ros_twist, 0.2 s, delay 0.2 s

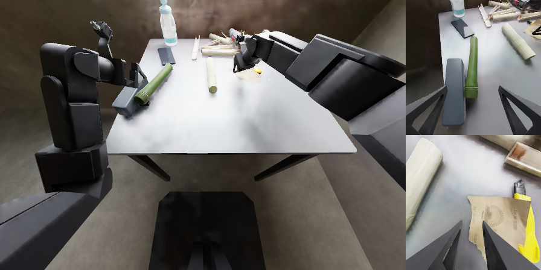R 814 -153 30, 44 21 -87, 43 -90 0, 37. L 603 272 138, 72 -19 -67, -25 -97 0, 99. Base. Camera 218 24 396, 50 0 -86, 0 -100 0

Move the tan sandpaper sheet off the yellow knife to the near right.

right_twist: {linear: {x: 0.004, y: -0.001, z: -0.028}, angular: {x: 0.00, y: 0.00, z: 0.00}}
right_gripper: {position: 0.038}
left_twist: {linear: {x: 0.000, y: 0.000, z: 0.000}, angular: {x: 0.00, y: 0.00, z: 0.00}}
left_gripper: {position: 0.099}
cmd_vel: {linear: {x: 0.000, y: 0.000}, angular: {z: 0.00}}
